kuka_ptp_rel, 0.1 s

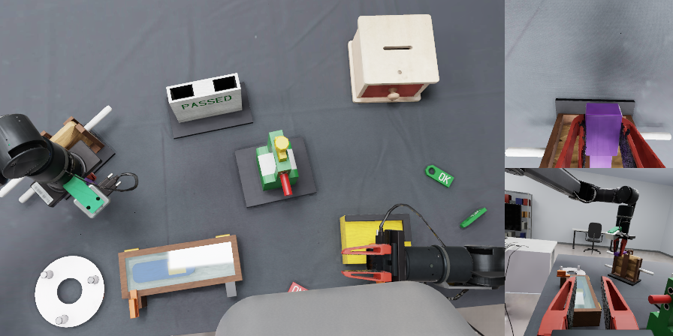R joints -14 113 -40 119 -21 0, 197 -94 210, 12 98 14, 98 -14 11, 27. L joints -35 123 -64 6 86 82, 395 345 147, -1 0 -100, -63 78 0, 22. Camera 211 64 921, 22 -3 -98, -12 -99 0

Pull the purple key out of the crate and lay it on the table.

L: PTP_REL {A1 0.05, A2 -0.05, A3 0.06, A4 0.05, A5 -0.02, A6 0.00}
L: GRIP(0.0)
